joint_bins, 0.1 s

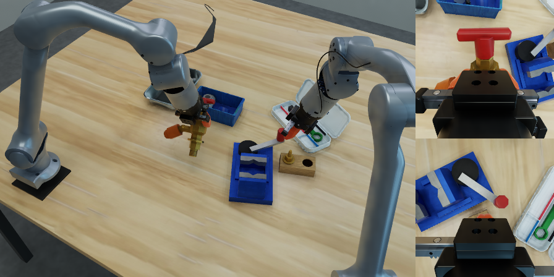R joints 28 114 -84 48 16 -55, 343 -154 110, 3 34 -94, 99 -11 0, 0. L joints -65 112 -89 54 20 -70, 249 59 147, 39 -6 -92, 9 -99 10, 40. Camera -380 -279 863, 61 30 -74, 45 -89 0

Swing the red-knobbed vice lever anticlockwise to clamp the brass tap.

128 128 128 128 128 128 0 115 134 125 122 150 124 0
